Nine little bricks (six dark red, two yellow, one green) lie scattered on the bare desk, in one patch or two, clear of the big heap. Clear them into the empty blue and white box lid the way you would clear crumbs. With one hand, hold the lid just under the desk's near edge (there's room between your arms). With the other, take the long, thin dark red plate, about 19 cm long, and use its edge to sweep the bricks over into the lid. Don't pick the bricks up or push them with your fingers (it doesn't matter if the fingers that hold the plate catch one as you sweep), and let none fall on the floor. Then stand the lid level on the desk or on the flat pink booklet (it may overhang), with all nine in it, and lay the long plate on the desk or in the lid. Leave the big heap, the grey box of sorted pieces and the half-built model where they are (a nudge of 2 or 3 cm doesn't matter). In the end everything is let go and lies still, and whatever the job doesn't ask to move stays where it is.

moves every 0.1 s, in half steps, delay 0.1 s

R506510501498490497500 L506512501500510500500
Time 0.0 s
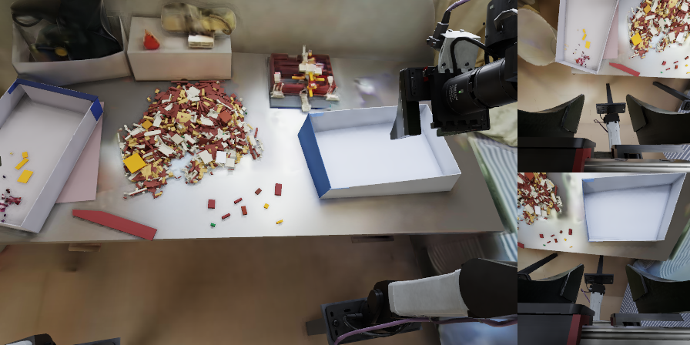C561 R584609333491589544599502516087 L412608304495588547599500511087

R508522502495482496500 L511522502498520501500
R515536505491468494495 L521538503498534501500
R519546507490458492495 L531540504502546503500
R521550510489450490494 L538540504506554501493
R519556511489446490500 L540534507508558502493
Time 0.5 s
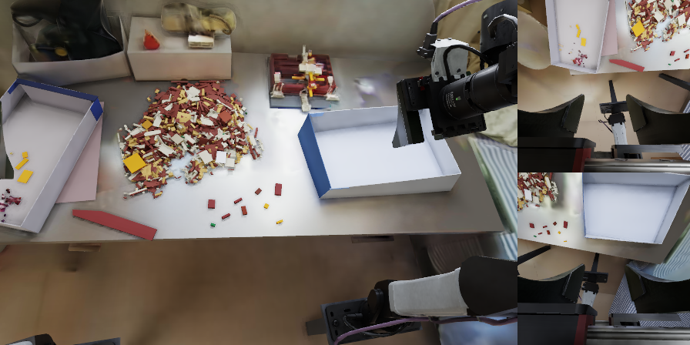C561 R586614333489592538596499529082 L413617304499591541600502498086

R520554513489444490494 L540534510510560501492
R520554513489444490500 L543536511508562502500
R520554513489444490494 L543538508507562500495
R521556510487442492500 L543538508509562499500
R522556507486442490495 L542538506509562499500
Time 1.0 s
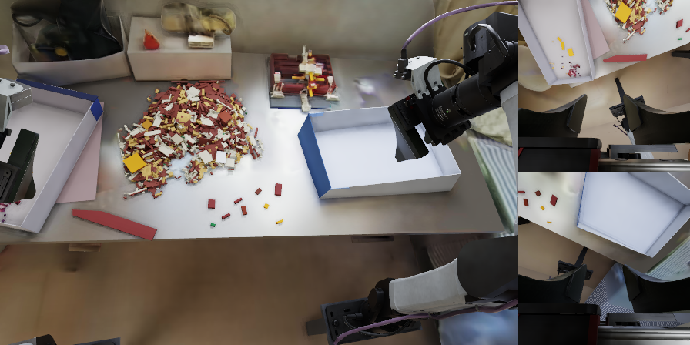C561 R590624334485595526582497557074 L418628305511592538594503465076

R523556506486444490500 L543538508508562497500
R522556505485444491495 L543538508508562497494
R524556504485444491500 L543540508506562498494
R527556504485444491494 L544544505503562498494
R529558500483444489500 L544548505502562496500
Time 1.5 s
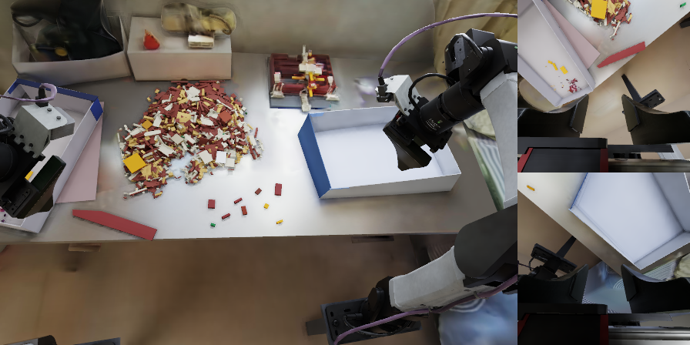C561 R594634336484598514559498581067 L423638306521592532576505435069

R531558499484446486494 L544552505500560496495
R532558498484446486500 L544558505498560497500
R534558497483446485494 L544556505498560497495
R535558499481444486500 L543556503497560495500
R535558499481446486495 L542556502497560495500
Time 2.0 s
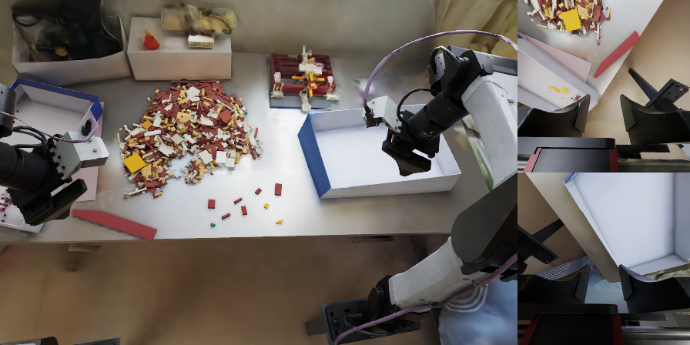C561 R598644338487599503530501595058 L429648308528593522549505413062

R536558496481446486500 L542558499497560495500
R534556494481446486495 L544558498497560495494
R536556493480446484500 L544556498496560493494
R533550495481450486495 L543556496494558494494
R529544493481458489500 L542554494494556494500
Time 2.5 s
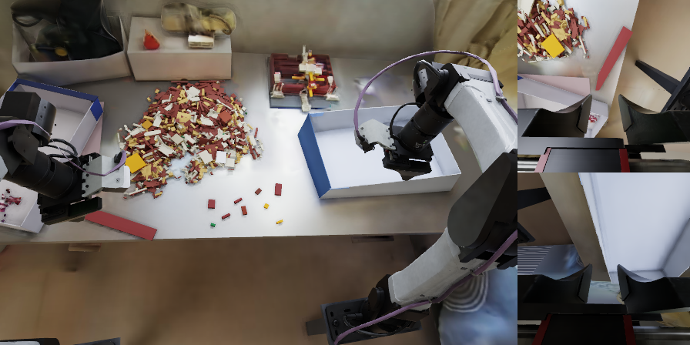C561 R603655339496600493499507600051 L434659310532594510516505401055

R522530490485470491500 L534540490494542494500
R516518487487480494500 L530534490494538494500
R512512482488488496500 L526530488494534494500
R510508482488494496500 L526532485492532495500
R509508480486496497500 L524530482490528495500
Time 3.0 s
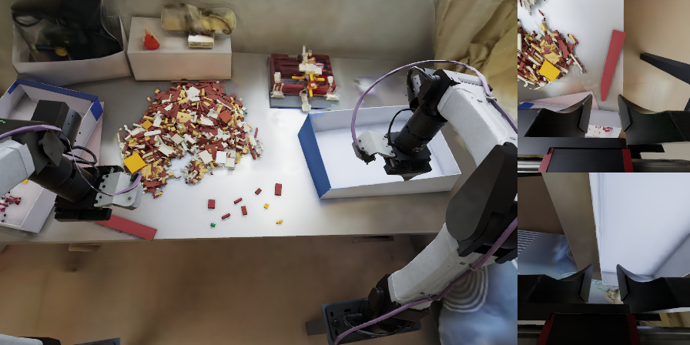C561 R605658340500600491485509598049 L439666312532595502492505400053

R507508478486498497500 L520522482490520495500
R507508478487498499500 L517520482491518497495
R506508477487498499500 L516520480491518497495
R506508477487498499500 L517522479491520497500
R506508477487498499500 L516526477489520498500
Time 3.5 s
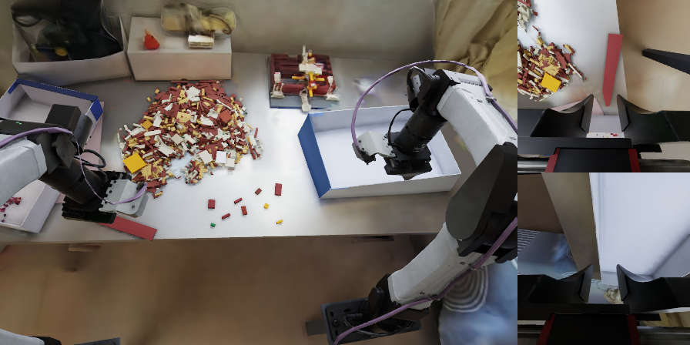C561 R605658340501600491484509598049 L441670313532595499480505402049

R506508477487498499500 L514520477489516498500
R506508477487498499500 L510514479489510498500
R506508477487498499500 L506510477489506498500
R506508477487498499500 L506508477487504499500
R506508480487500499500 L506508477487504499500
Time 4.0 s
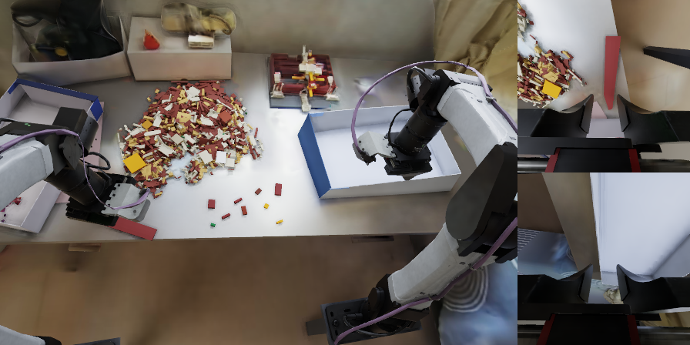C561 R606659340501600491484509598049 L442672313532595497474505403049

R506506480487500499500 L506508477487504499500
R503506479487500499500 L506506477489504498500
R503506479489500498500 L506506477489504498500
R503504479489500498500 L506506477489504498500
R503504479489500498500 L506506477489504498500
R504504481490500499500 L506506477489504498500
R503504479490500499500 L506506477489504498500
R501504480490500499500 L506506477489502498500
R501504480490500499500 L506506477489502498500
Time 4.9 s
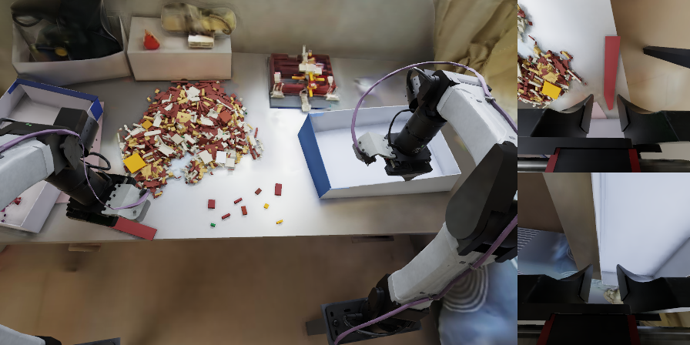C561 R606659340501600490484510598049 L442672313532595496474505404049

R504504481490500499500 L506506477489502498500
R502504482490500499500 L506506477489502498500
R502504482490500499500 L506506477489502498500
R502504482490500499500 L505504478489502498500
R502504482490500499500 L503502479490502499500
R502504482490500499500 L504500483492500498500
R502504482490500499500 L504498488
R502504482490500499500 L502498489
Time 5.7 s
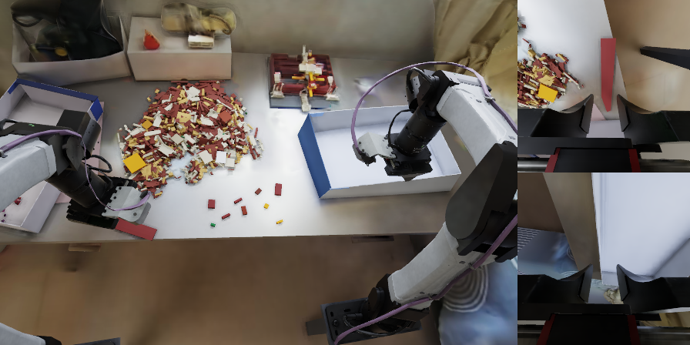C561 R606659340502599490484510598049 L442673311532595493473502404049

R501502483491500501500 L503498491
R500500486493500500500 L503498491
R500500488 L503498491
R498500489 L503498491
R499500491 L503498491
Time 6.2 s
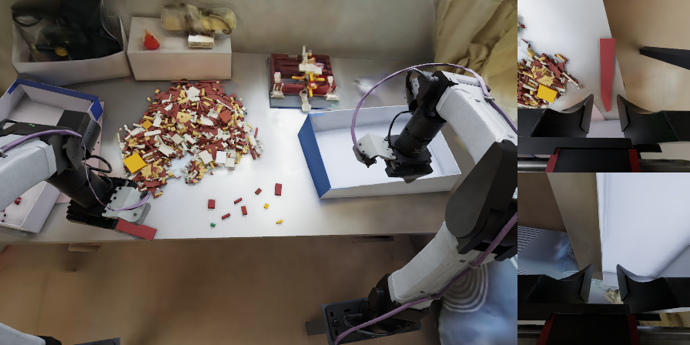C561 R606659339502599488484513598049 L442673311532594493473502404049

R499500491 L502498492
R498500489 L503498493
R499500491 L504498495
R499500491 L503498498
R499498491 L503498498
R498520489 L502518499
R499542487 L502538499499502498500
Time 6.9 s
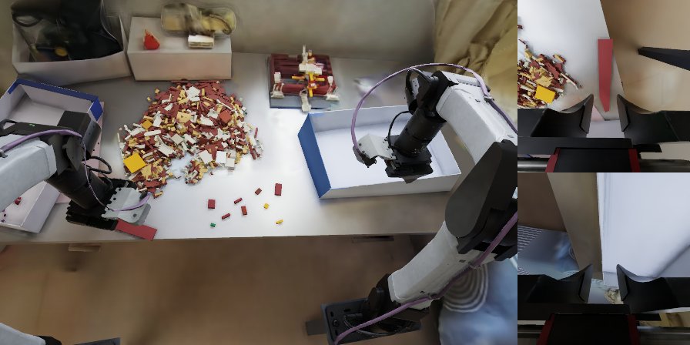C561 R606660339502599487484513598049 L442673310532594491473500404049

R500558486 L501546502
R503556501 L502540511
R504548514509500499500 L502528522511502498500
R506536520512500500500 L502520522512500497500
R504530521512498500500 L502516522511500498500
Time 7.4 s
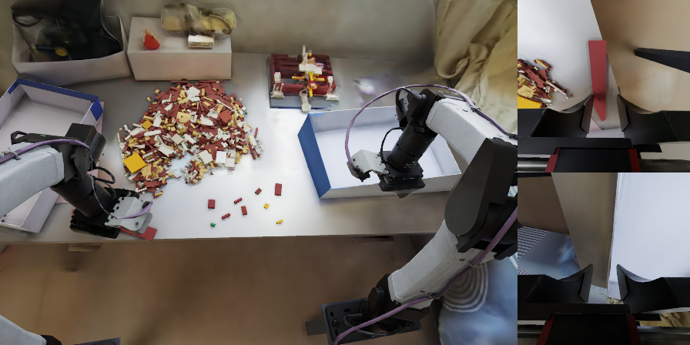C561 R606669333501598481484519597049 L442680307532594487472496404049

R505526518511498498500 L501514521508500497500
R502524518509498499500 L501512521508500497500
R503522515507500500500 L501512516506500498500
R503520515507500500500 L501512516508500497500
R501520513507500500500 L501514516508500497500
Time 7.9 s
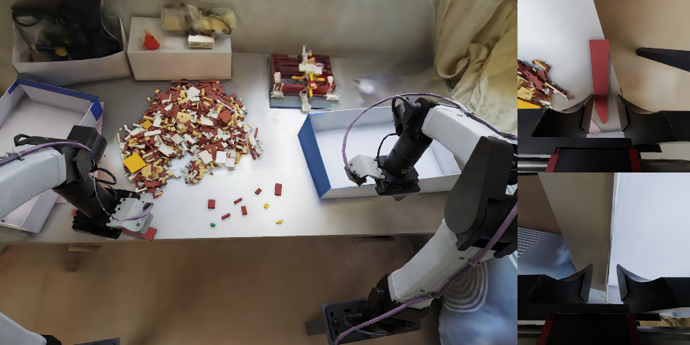C561 R606674333502598483484517597049 L442682308532594488472497404048

R501518513507500500500 L503516515508500497500
R501512513507498500500 L503516515508500497500
R501508513507498500500 L501516516508500497500
R501504513507500500500 L503516515506500498500
R501502513506500498500 L503516515508500497500
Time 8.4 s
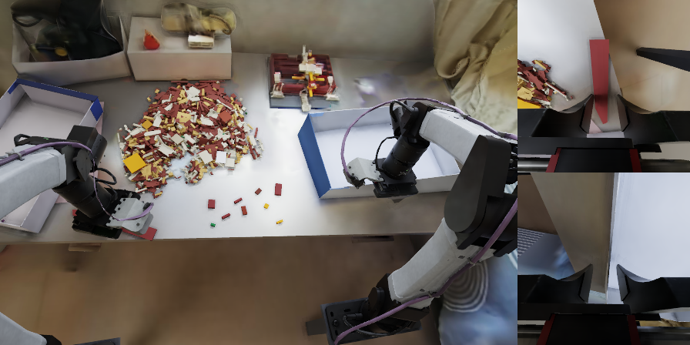C561 R606676333502599483484517597049 L442682308532594488471497404048

R501502513 L503516515508500497500
R501502513 L503516515508500497500
R500502512 L503516515506500498500
R500502512 L501516513506500498500
R500502512 L503516515508500497500
R500502512 L501516516508500497500
R500502512 L500516514506500498500
R500502512 L501516513506500498500
R499502510 L503516515508500497500
R500500507 L503516515508500497500
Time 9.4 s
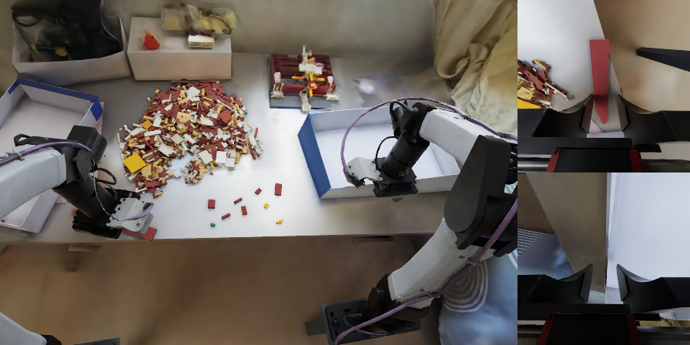C561 R607677334502599485484515597049 L442682308532594488471497404048

L503516515506500498500
L503516515506500498500
L501516516508500497500
R498500501501500502460 L503516515508500497460
R498500501501500502460 L503516515508500497460
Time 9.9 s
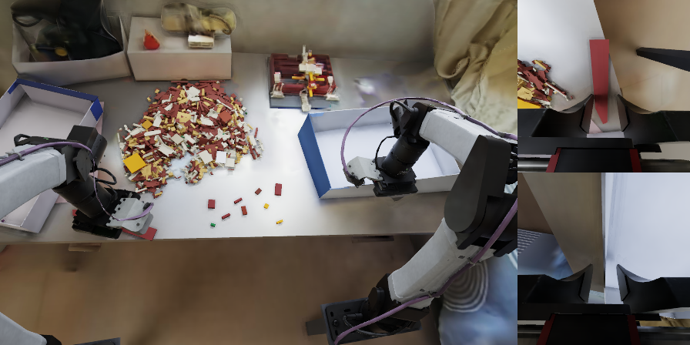C561 R607677335502599485484515598041 L443682309532594489471499404040

R498500501500500500469 L499514506502498499468
R498500501500500500493 L499514503500498500474
L499514503502498499474
L499514503502498499474
L499514503
R499474498 L498498501
R500448496 L499482498
R492412488 L498458497
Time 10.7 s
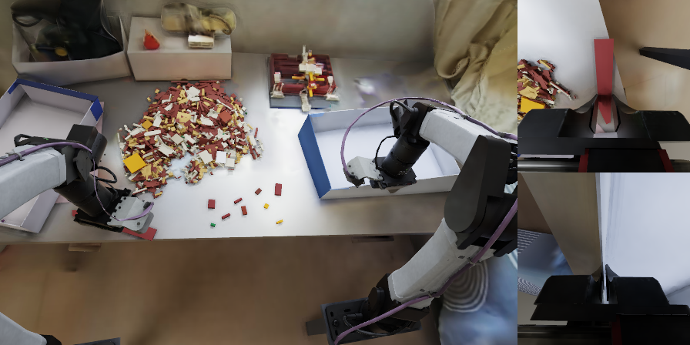C561 R607676335502599485484515598004 L443682310532594490471500404027

R484382482503500501498 L498434494
R458392472 L498418497
R432414461 L499408510506496498490
R412442452 L499410510506494498490
R434466457 L499432506504494500490
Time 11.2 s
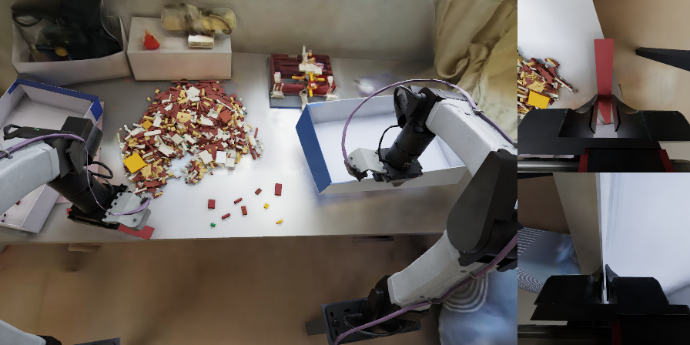C561 R601664333503599487482513597004 L443674308532594488471498404027

R438478452498508504498 L499434506504490500490
R432480454500508504498 L499428510506484498490
R417480449502508503498 L498416518509480499490
R426476460505506504498 L498424516509480499490
R429478460504508507498 L498428516506478498490
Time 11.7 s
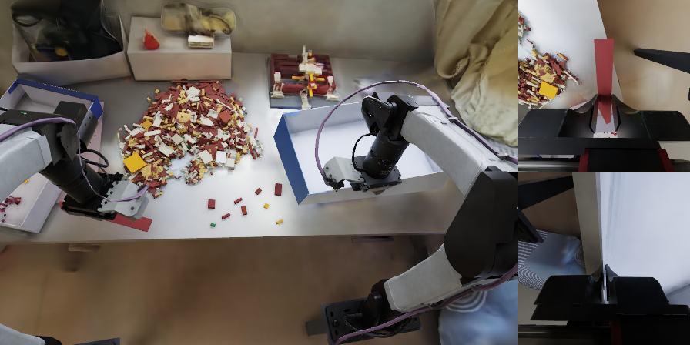C561 R588663326505599485479516597004 L443666310532594490475498403027

R430480458503510505498 L498432516504474500490
R416482452503510505498 L498428523506470498490
R429482460503508505498 L499440517506474498490
R431482459504510507498 L498442516505474497490
R430482458504512507498 L498440516503474498490
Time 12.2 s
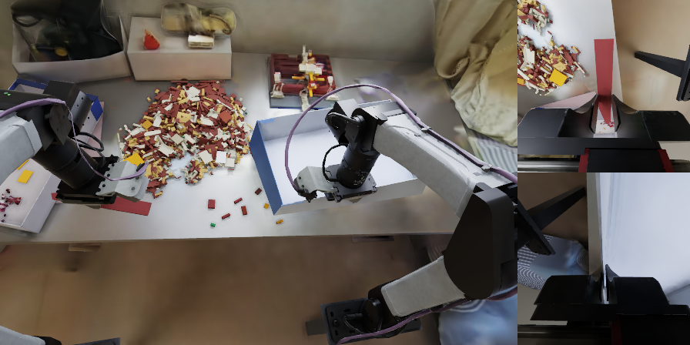C561 R574663320506599485478516596004 L443658312532594494486498401027

R419482452504510507498 L498432523505470497490
R432482461503510508498 L499444520505474497490
R433484463503512508498 L498452516502474496490
R428484463504512507498 L497456514501474497490
R415484460504510507498 L497448521503472498490
